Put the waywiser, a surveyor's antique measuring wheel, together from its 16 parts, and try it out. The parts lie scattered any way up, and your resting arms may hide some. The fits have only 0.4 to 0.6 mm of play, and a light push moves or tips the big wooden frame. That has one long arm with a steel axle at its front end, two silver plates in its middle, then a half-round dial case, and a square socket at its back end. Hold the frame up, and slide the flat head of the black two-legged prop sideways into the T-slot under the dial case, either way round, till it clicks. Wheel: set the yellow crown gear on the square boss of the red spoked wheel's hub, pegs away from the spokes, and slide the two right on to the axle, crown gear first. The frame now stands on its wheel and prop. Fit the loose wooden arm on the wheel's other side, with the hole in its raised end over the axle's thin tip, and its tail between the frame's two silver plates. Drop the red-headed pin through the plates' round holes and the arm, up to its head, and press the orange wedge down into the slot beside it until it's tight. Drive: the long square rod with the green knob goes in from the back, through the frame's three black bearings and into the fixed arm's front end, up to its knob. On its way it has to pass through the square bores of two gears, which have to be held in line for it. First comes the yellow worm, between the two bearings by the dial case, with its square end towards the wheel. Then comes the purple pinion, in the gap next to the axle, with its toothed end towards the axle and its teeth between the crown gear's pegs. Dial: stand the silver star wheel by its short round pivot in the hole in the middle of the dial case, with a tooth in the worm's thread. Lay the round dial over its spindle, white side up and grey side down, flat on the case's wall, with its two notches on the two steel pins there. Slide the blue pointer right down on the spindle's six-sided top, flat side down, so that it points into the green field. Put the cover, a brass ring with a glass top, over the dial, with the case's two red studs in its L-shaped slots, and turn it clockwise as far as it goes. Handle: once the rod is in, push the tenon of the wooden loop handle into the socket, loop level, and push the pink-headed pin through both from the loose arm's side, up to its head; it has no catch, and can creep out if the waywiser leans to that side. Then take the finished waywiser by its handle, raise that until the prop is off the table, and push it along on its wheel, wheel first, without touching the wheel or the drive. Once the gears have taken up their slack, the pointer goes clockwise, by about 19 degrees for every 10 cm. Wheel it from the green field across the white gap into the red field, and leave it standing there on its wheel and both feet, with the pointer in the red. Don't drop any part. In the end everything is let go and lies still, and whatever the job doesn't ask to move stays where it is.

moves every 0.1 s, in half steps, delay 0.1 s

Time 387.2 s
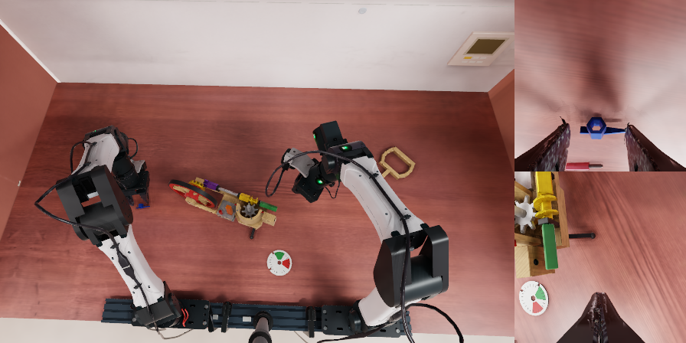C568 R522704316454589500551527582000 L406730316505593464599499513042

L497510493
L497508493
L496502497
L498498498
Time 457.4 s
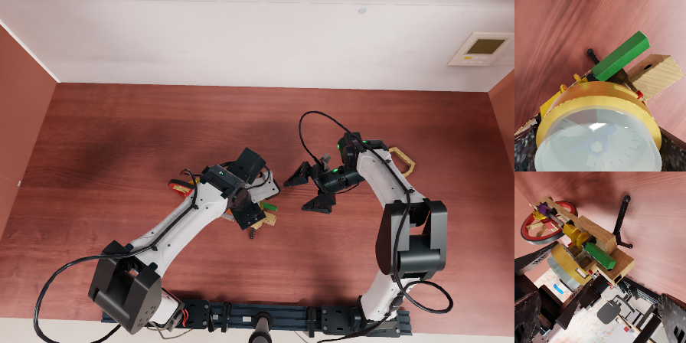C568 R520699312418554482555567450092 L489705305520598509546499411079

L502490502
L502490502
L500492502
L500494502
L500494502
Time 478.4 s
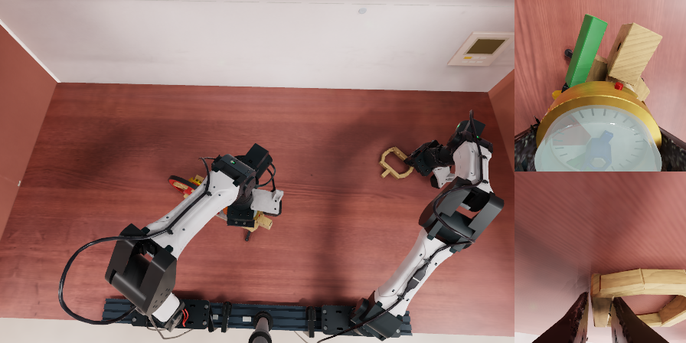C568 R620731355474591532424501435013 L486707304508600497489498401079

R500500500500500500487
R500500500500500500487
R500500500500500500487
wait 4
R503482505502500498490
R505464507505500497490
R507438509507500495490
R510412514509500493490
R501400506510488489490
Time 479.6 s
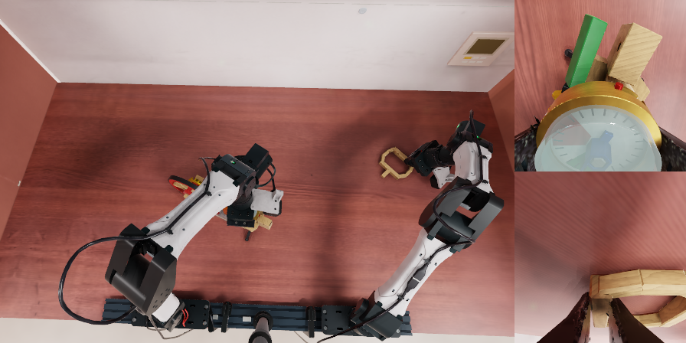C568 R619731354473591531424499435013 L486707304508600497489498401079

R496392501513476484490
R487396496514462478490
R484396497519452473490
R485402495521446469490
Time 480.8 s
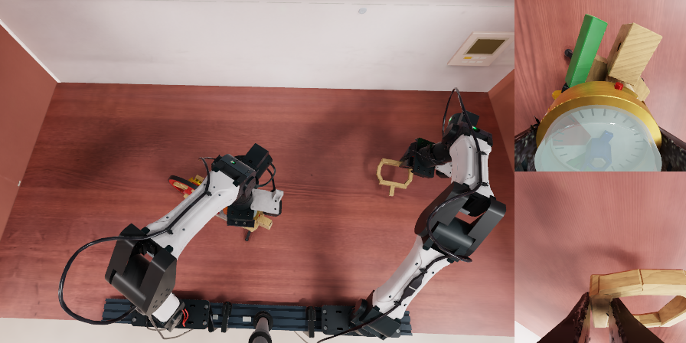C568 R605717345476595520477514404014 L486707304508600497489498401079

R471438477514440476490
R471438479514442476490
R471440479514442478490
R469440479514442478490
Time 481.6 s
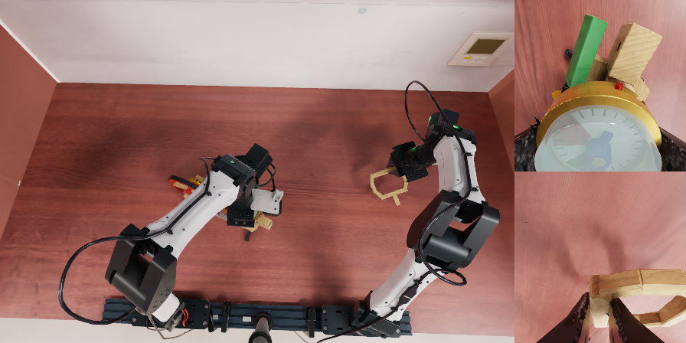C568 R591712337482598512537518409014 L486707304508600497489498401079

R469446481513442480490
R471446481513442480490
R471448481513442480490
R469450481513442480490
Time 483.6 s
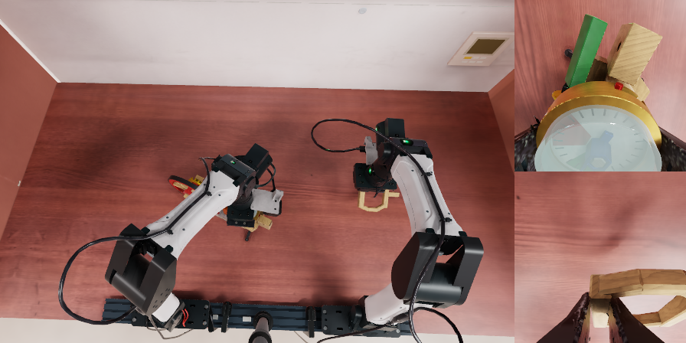C568 R568706319497600506600503495014 L486707304508600497489498401079

R493466493511476492490
R496466497511482494490
R502466500511488496490
R504468503511492496490
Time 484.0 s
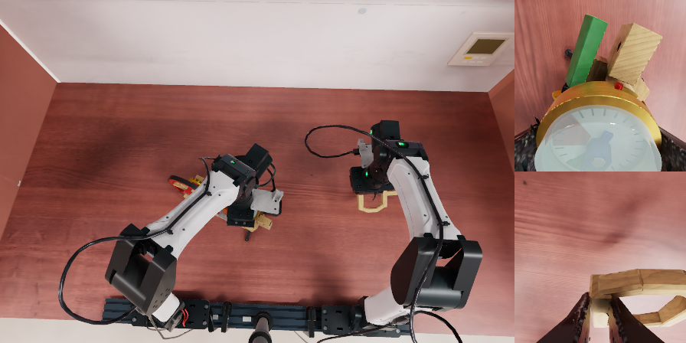C568 R567705317498600506600501505014 L486707304508600497489498401079

R504468503511494496490
R504468503511496498490
R504468503511496498490
R502472502511496498490
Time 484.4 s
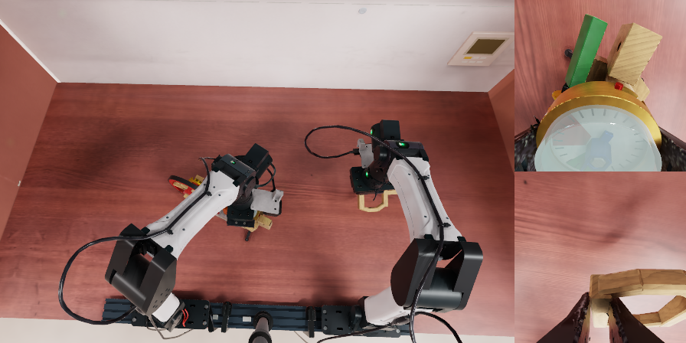C568 R567704318499600508600500507014 L486707304508600497489498401079

R502482500506498499490
R502494500
hold
R491502490499484496490
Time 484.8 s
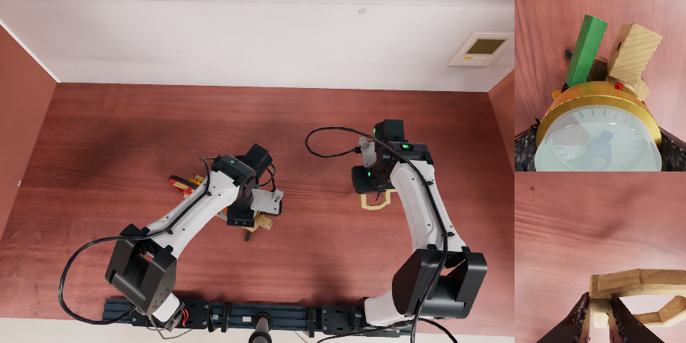C568 R567701318500599511600499508014 L486707304508600497489498401079

R483500481499468492490
R474500471500456490490
R474496471500450488490
R476496472500448486490
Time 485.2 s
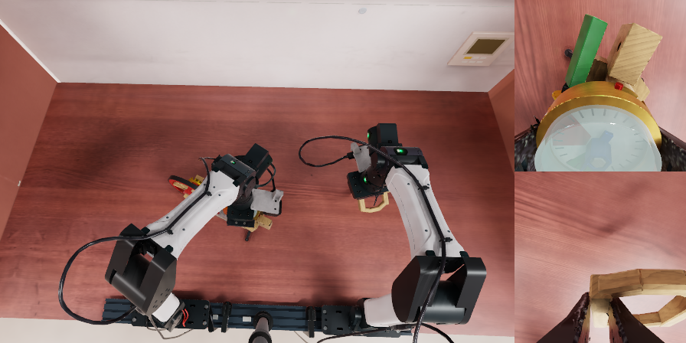C568 R565701314501599510597496523014 L486707304508600497489498401079

R478498472500448486490
R481500470500448486490
R482500473500448486490
R485502471498448486490
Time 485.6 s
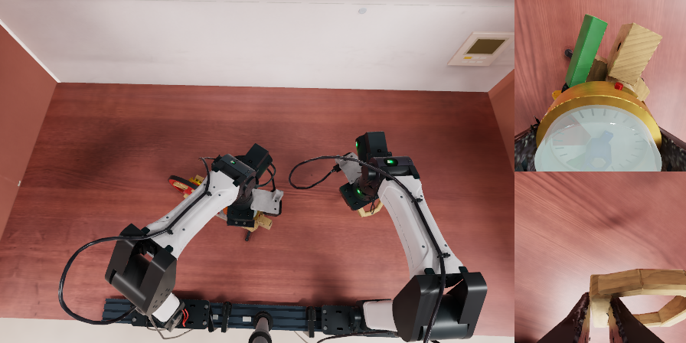C568 R561701309505599511587490548014 L486707304508600497489498401079

R485502471498446486490
R485502471498446486490
R486502471499446484490
R486504473499448484490
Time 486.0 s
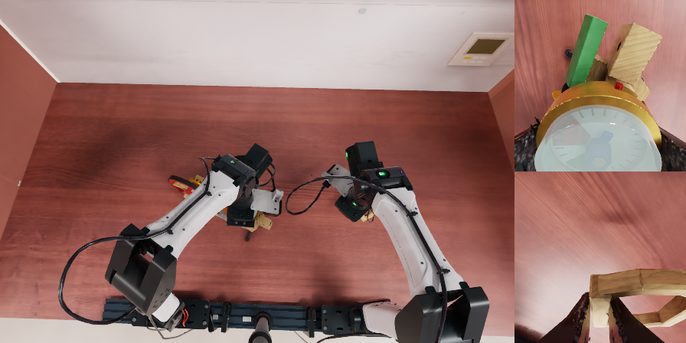C568 R558700303509599513567485573014 L486707304508600497489498401079

R488506472497448483490
R488506472497448483490
R490506472496448485490
R488508474496448485490
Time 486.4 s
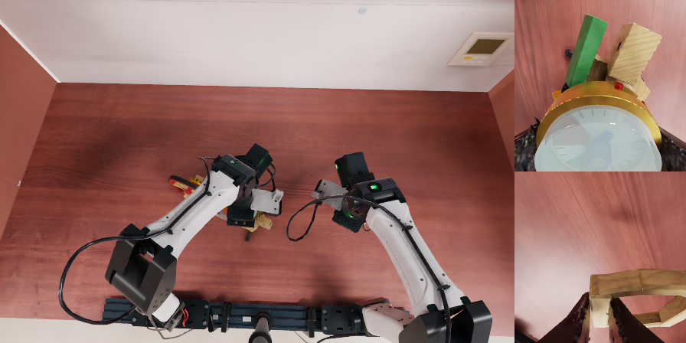C568 R557701299512598514547482586014 L486707304508600497489498401079

R488508474497448483490
R486510473495448483490
R488510474495448483490
R488510476495448483490
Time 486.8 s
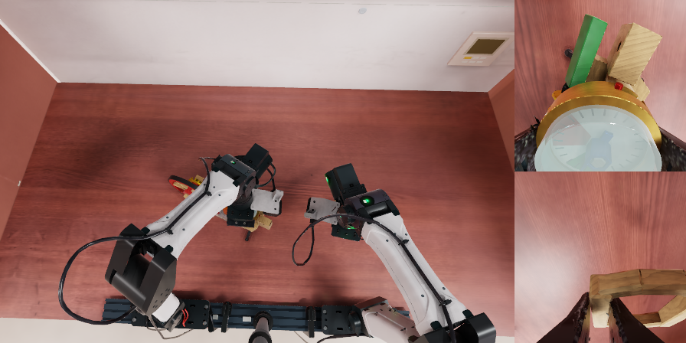C568 R555701294515597517517481597014 L486707304508600497489498401079

R486510473495448483490
R486510475495448483490
R486512475495450483490
R486512475495450481490
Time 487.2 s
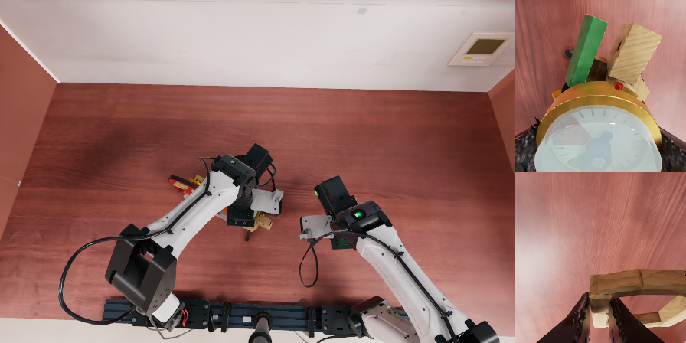C568 R552702290518596519488483598014 L486707304508600497489498401079

R484512475495450481490
R484512475495450481490
R486512475493450481490
R486512475493452481490
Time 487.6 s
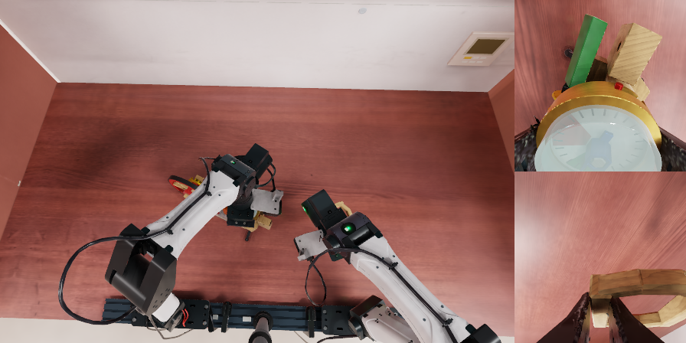C568 R549703286520595523460487591014 L486707304508600497489498401079

R484512475493452479490
R484514473493452479490
R484514473493452479490
R486512473495452479490
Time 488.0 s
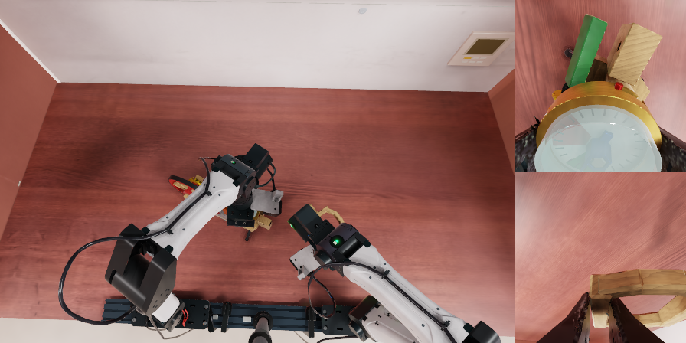C568 R545705282522594526436493577014 L486707304508600497489498401079

R486510473495452479490
R484514477496452477490
R481518481496454475490
R477512490497462479490
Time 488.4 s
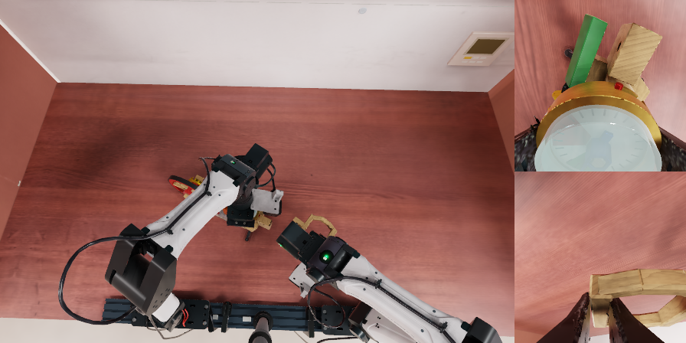C568 R541705279522593531420499560014 L486707304508600497489498401079

R475506502500474486490
R474500508502482490490
R480496509503488494490
R478498513501494496490
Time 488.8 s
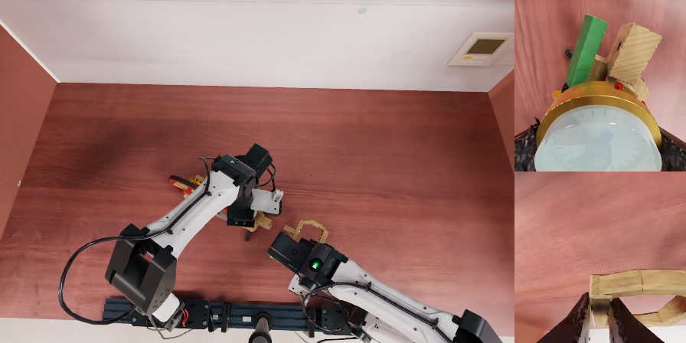C568 R538706278523591534412505546014 L486707304508600497489498401079

R475500514
R473504516
R473504516500500498490
R473502516
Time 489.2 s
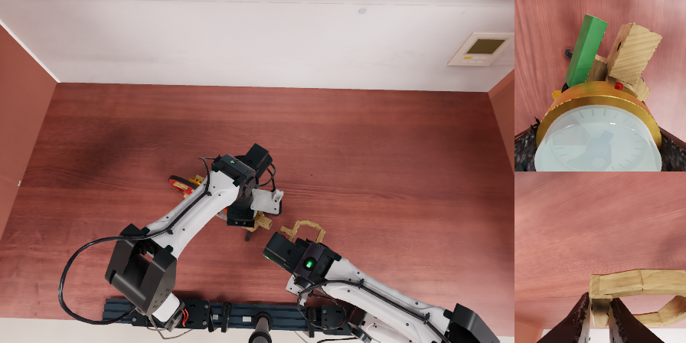C568 R536708279524591533411507545014 L486707304508600497489498401079

R471502515
R476500512
R480498511
R484496512
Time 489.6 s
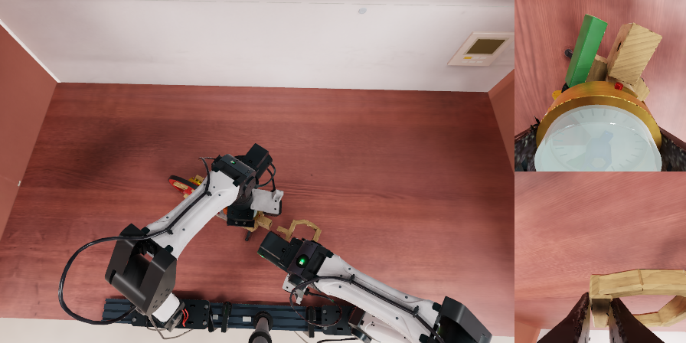C568 R534709280525591533411508544014 L486707304508600497489498401079

R484496512
R486494512
R486494512
R489496508
R493498505
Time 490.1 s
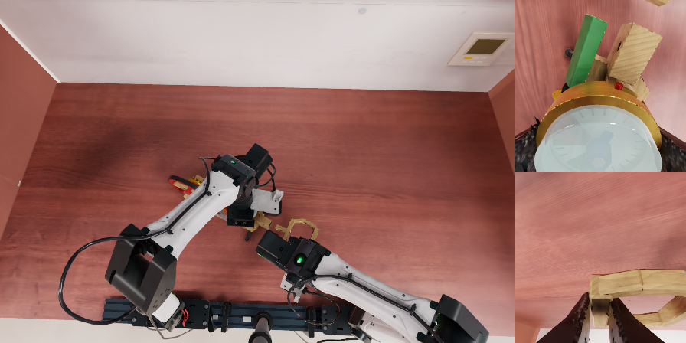C568 R533708281524591534411507545014 L486707304508600497489498401079

hold
hold
hold
hold
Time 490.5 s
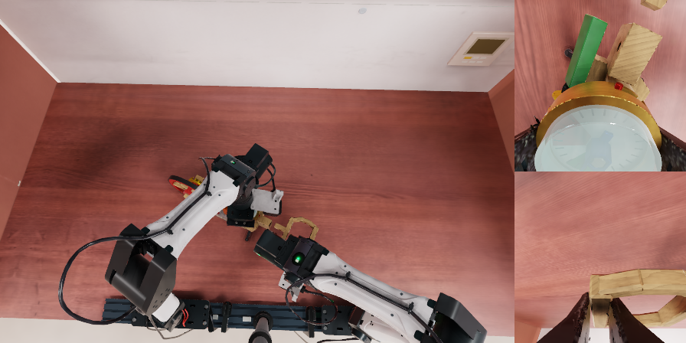C568 R532708281525591534411507545014 L486707304508600497489498401079

hold
R494500501500500498490
R489500502
R486498502
R492498501
hold
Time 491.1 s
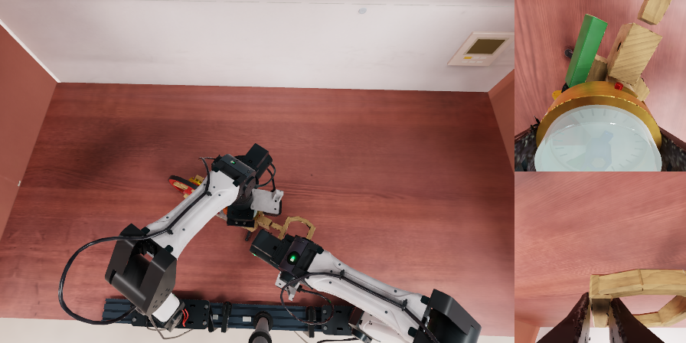C568 R530708282525591534411507545014 L486707304508600497489498401079

hold
R504500499
R504500499
hold
R500500502
R495500503
R493502503
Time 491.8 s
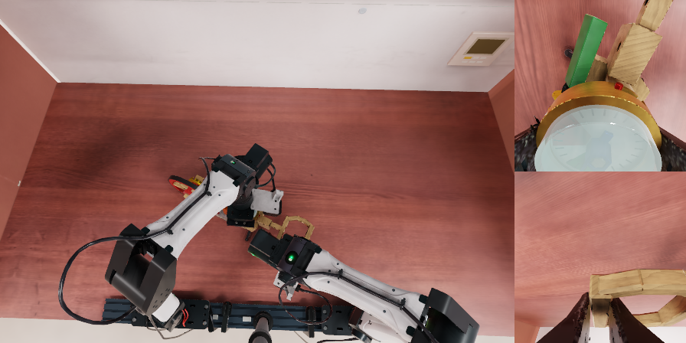C568 R529708282525591534411507545014 L486707304508600497489498401079

R493502503502502500490
R494502501
hold
hold
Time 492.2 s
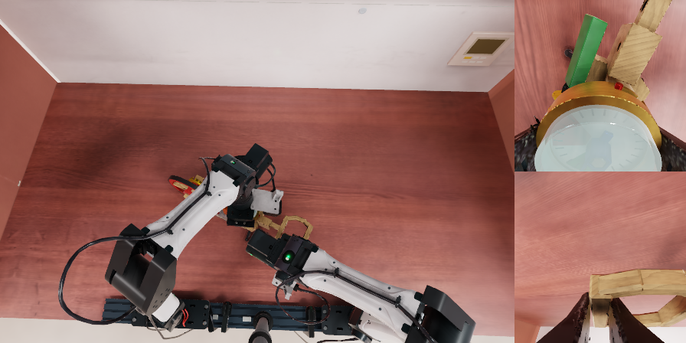C568 R529708282525590534411507546014 L486707304508600497489498401079

hold
hold
R493500503
R489500506
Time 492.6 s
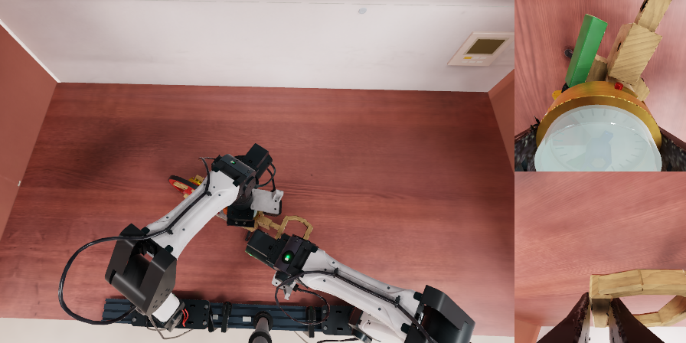C568 R528708282526590535412507546014 L486707304508600497489498401079

R487500508
R484502510
R484502510
R482502509
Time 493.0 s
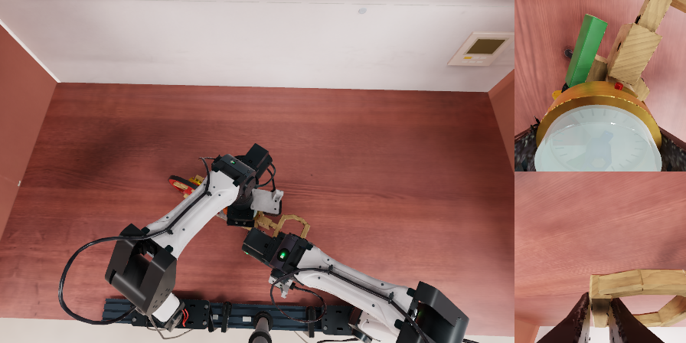C568 R526708283526590534412508546014 L486707304508600497489498401079

R489500508
R489500508
R487502508
R484502510
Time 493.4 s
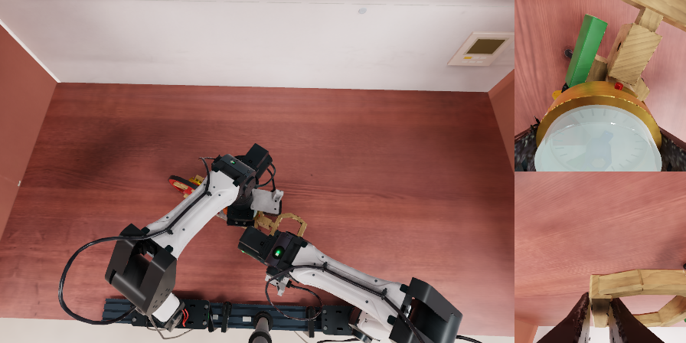C568 R524708284526590534412508546014 L486707304508600497489498401079

R482502509
R489502508
R493500505
R495500503
